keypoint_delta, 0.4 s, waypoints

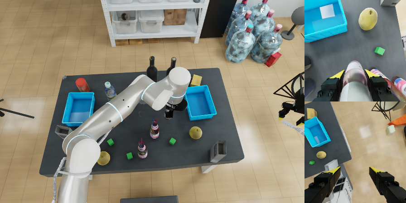R 602 798 361, 0 100 0, 95 0 -30, 69. L 97 1064 531, -1 100 -1, -14 -1 -99, 44. Camera 1204, 0 87 50, 100 0 0

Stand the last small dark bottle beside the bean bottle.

R500500500496500502505500499 L378459620504500510499499492
